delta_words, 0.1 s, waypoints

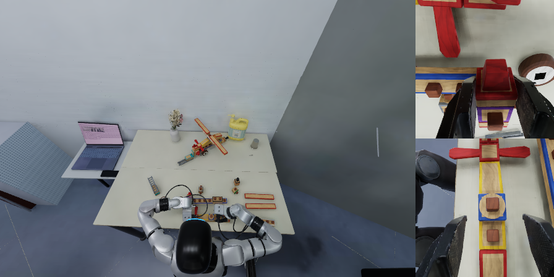R 38 978 247, -69 73 3, 5 0 100, 50. L -121 1002 318, -2 96 27, -100 -1 -2, 31. Camera 1066, 0 76 65, 100 1 0

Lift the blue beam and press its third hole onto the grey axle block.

R right 0 open 1 L right 21 up 31 away 61 tipnear 1 ccw 1 tipright 1 close 31
